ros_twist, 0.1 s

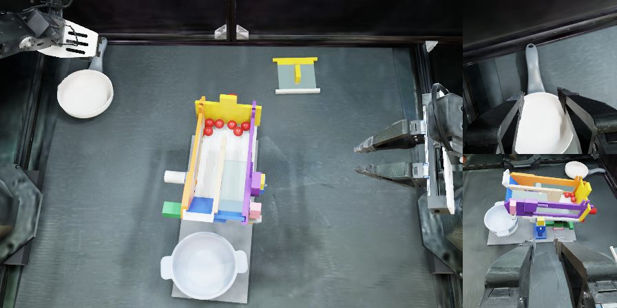R 29 -192 306, 8 87 -48, 100 -8 1, 20. L 329 300 113, 48 -12 -87, -20 -98 2, 37. Camera -173 -23 868, 35 2 -94, 2 -100 -1

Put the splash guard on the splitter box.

right_twist: {linear: {x: 0.000, y: 0.000, z: 0.000}, angular: {x: 0.00, y: 0.00, z: 0.00}}
right_gripper: {position: 0.021}
left_twist: {linear: {x: -0.098, y: -0.123, z: 0.203}, angular: {x: -0.09, y: -0.04, z: -0.79}}
left_gripper: {position: 0.038}
